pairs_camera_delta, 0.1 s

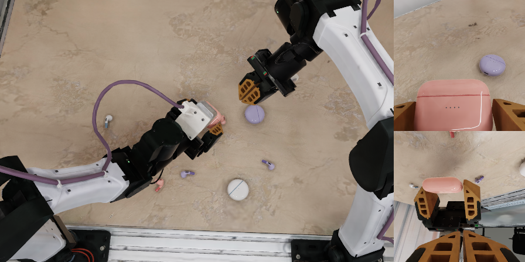R 99 -68 686, -60 54 59, 58 80 -15, 0. L 18 -32 762, 61 -50 62, 72 68 -15, 60. Camera 802, 1 -31 -95

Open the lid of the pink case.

R: position x=-23 y=+16 z=+17 rotation rx=+0.4 ry=+0.2 rz=+0.3 | L: position x=+34 y=-2 z=-11 rotation rx=+11.6 ry=+7.6 rz=+8.1 grip=-7
